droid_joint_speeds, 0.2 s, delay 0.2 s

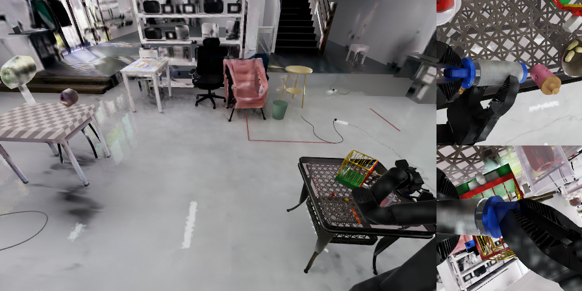R joints 13 -61 50 -125 33 19 -36, 338 -131 107, 89 46 -2, 20 -34 92, 41. L joints -44 36 -62 -127 131 40 67, 278 -70 146, 11 -56 -82, -47 -76 45, 12. Camera -163 1197 1055, 77 -23 -59, -29 -96 0

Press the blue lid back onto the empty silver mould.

[-0.01, 0.00, 0.00, 0.00, 0.00, 0.00, 0.00, 1.00, -0.02, -0.08, -0.02, 0.10, -0.04, 0.02, -0.02, 1.00]
